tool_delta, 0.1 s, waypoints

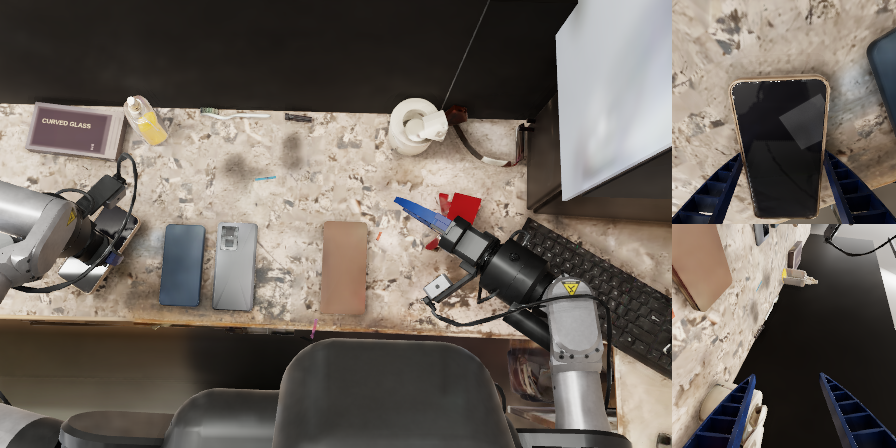R 117 1020 228, -79 24 56, -30 -95 -1, 63. L -421 1130 179, 0 100 0, 85 0 -52, 75. Camera 1164, 0 98 19, 100 0 0

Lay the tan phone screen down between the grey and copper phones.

R500500500500500500501 L499498478500500501480
